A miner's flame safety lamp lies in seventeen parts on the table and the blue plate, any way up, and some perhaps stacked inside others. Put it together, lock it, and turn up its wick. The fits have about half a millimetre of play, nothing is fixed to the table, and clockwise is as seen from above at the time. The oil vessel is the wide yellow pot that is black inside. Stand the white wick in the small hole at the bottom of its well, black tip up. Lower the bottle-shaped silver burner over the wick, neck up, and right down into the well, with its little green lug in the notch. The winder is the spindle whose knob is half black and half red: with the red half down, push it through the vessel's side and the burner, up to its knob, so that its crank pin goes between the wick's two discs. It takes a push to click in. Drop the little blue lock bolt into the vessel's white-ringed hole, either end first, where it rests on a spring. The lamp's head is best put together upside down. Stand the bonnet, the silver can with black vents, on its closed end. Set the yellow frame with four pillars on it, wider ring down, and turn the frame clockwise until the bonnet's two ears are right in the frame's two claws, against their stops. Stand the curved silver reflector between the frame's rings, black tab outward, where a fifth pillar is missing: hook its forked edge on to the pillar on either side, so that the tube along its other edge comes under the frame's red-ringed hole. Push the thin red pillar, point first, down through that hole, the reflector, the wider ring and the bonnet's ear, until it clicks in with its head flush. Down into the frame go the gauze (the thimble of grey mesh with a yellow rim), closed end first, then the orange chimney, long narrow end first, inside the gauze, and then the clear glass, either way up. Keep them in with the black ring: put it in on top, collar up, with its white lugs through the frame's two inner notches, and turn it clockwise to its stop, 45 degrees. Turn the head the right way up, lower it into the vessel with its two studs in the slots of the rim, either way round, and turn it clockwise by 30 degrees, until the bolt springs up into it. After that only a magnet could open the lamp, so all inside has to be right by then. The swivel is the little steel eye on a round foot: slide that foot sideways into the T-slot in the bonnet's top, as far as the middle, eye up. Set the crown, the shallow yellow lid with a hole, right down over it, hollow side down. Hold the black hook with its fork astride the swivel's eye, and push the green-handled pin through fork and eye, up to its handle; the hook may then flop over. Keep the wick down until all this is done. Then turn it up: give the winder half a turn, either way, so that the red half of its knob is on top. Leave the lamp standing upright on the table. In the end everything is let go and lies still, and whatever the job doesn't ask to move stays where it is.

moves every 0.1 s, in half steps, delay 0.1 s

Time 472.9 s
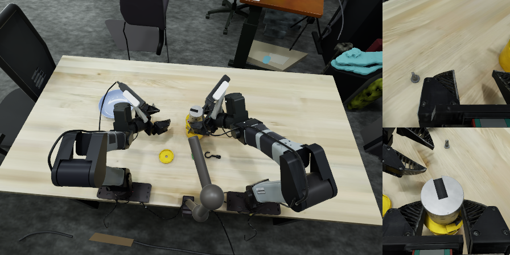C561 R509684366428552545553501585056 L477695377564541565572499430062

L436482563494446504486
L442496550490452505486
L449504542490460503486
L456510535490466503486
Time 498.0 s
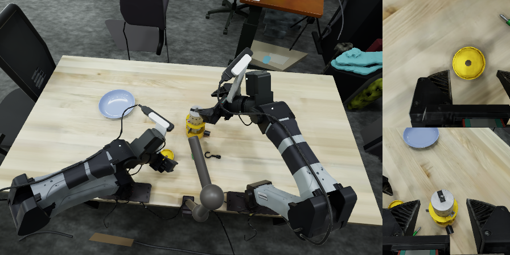C561 R519652361431553549558501581079 L480704332533586539578499437080

L500534504
L502526504
L504522504
L504518500
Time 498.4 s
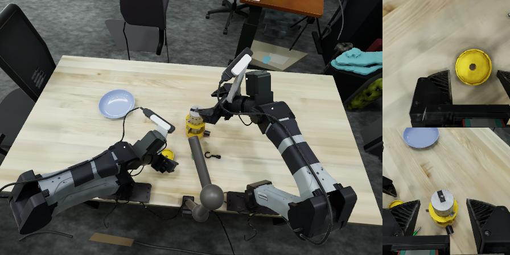C561 R519652361431553549558501581079 L480709333532586539578500438080

L506516500
L506516500
L506516500
L506518500
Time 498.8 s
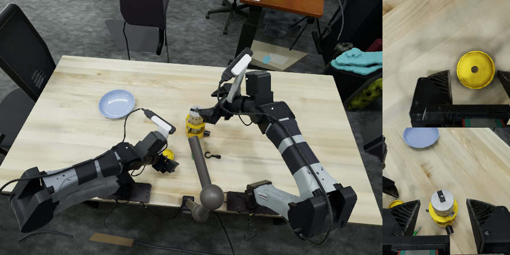C561 R519652361431553549558501581079 L480711334531586540578500438080

L506512498
L506506496
L506502496
L506500498
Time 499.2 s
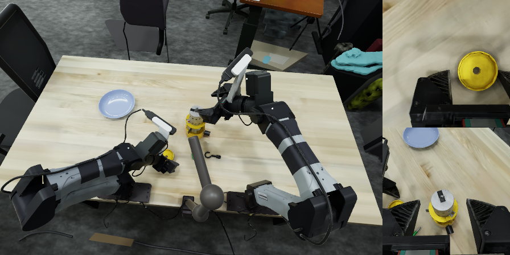C561 R519652361431553549558501581079 L480713334531587539578501438080

L506500498
L508500495
L506500496
L506500498
L504500498
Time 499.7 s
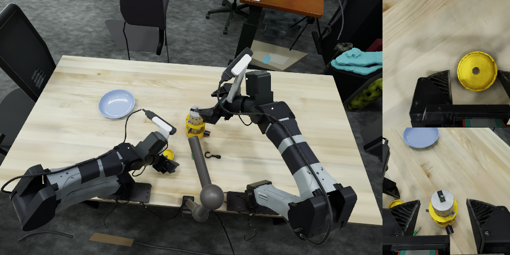C561 R519652361431553549558501581079 L480713334532587539578500437080

hold
hold
L500500500500500500495
L500500500500500500495
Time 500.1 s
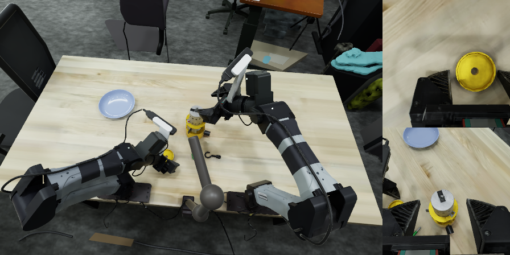C561 R519652361431553549558501581079 L481713334532587538577499437080

L500500500500500500490
L500500500500500500490
L500500500500498500490
L500500500500500500490
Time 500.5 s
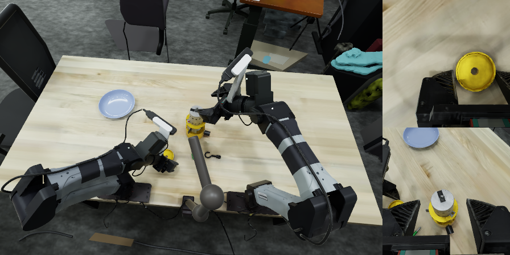C561 R519652361431553549558501581079 L481713334532587538577499437067

L500500500500498500490
L498500500500498500490
L498500502500498500495
L509478511506498494495
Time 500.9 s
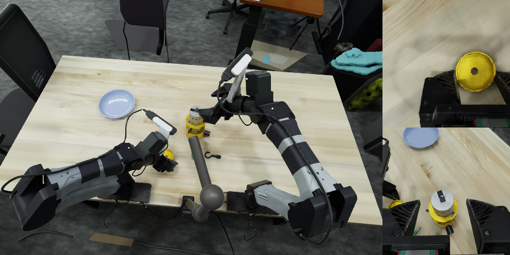C561 R519652361431553549558501581079 L481713334532587538577499437063

L521456518511498487495
R495502508486508503500 L520432525511496481505
R489502515473514508500 L514410531508492477500
R484504527461520513500 L511420541504486470500
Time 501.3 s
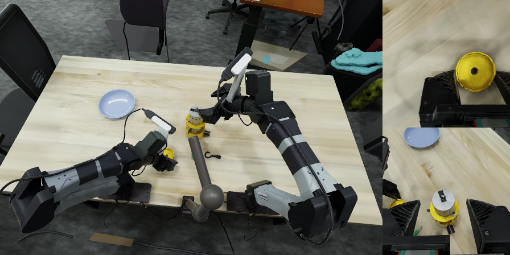C561 R518651361431554548559503581079 L481710335534585540578498438063

R484514533451524514500 L512444547501484462500
R482516529447524516500 L513464545495484460500
R478510528449524520500 L517474541489486459500
R478508528449524520500 L521476537489488457500
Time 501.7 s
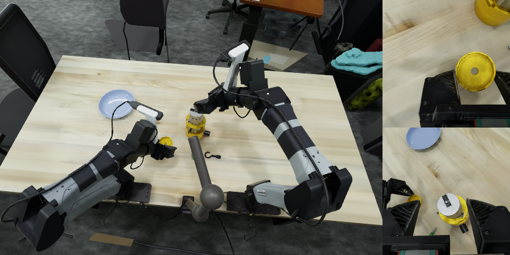C561 R515651365432559542565524572079 L480702344542577548585484450063

R476510526447524520500 L523468538490488453500
R476510528447524520500 L525462538492488450500
R476512526447524520500 L525462538490486449500
R484510531447526520500 L523464536490486449500
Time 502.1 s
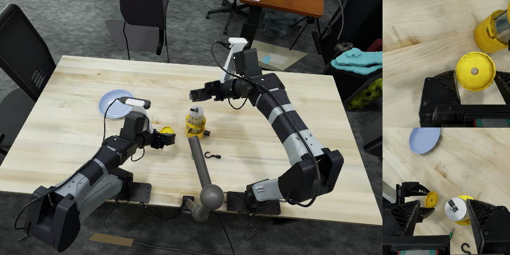C561 R512650369431563536570544556079 L482697354553566553584464460063

R493510537447528520500 L521464537488484449500
R491510537447528518500 L521466537486484449500
R489512537447528520500 L519464539488482447500
R489512537447528520500 L517466539486480447500
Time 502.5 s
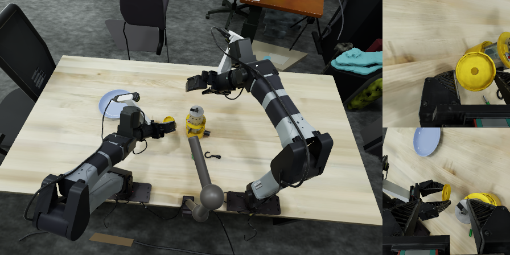C561 R509650373430566528572561534079 L484691363562552559576444469063

R489512535447528520500 L515468539484480447500
R489512535447528518500 L515470541482480447500
R489512535447528518500 L515472543482478449500
R491512535449526518500 L513466545484480451500
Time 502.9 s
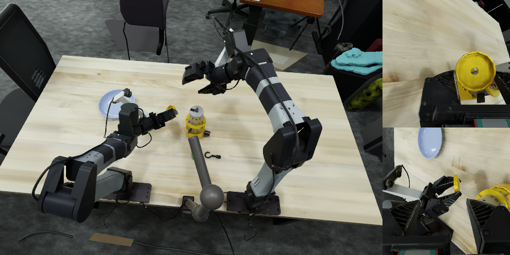C561 R506650377428566521569572510079 L486684372567534566562425476063

R492514533453524518500 L512456551488480453500
R496514528461520515500 L509460543491484463500
R492514527459520515500 L510460547491482461500
R488512529453522516500 L508450558495478456500
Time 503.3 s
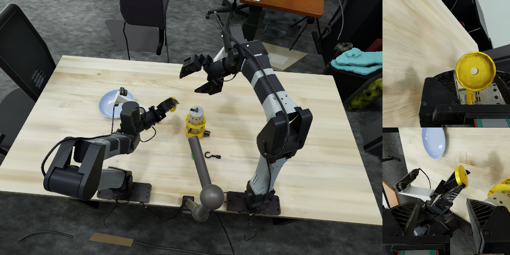C561 R504650380426565515564576488079 L487679379566522572546412484063

R484514533449524518500 L509446566494476450500
R485518535445524518500 L507446570492474446500
R485526535443524518500 L499458568490472447500
R483532537445526518500 L493472563486472449500
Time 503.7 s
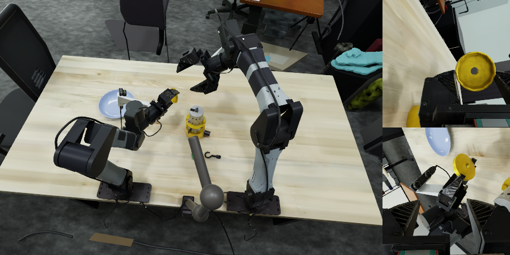C561 R500649383422562509556575466079 L489673387562508578526404489063

R488548529449524516500 L489482547487478463500
R494558523453520514500 L492482533492486477500
R497568516457516509500 L498472522501492488500
R499580512456514507500 L503470518505496492500
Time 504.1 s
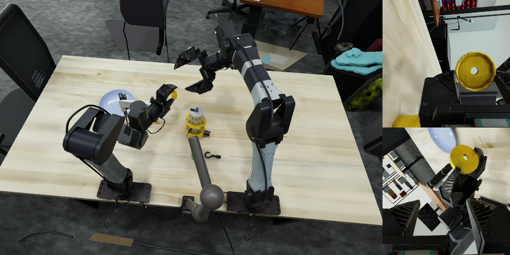C561 R497652387419558505547571447079 L487675392555505584511401499063

R503576512462512505500 L505470516508498495500
R505568514466512505500 L507470516508498495500
R505558518472512504500 L505478512506500498500
R505556520474512504500 L502488506
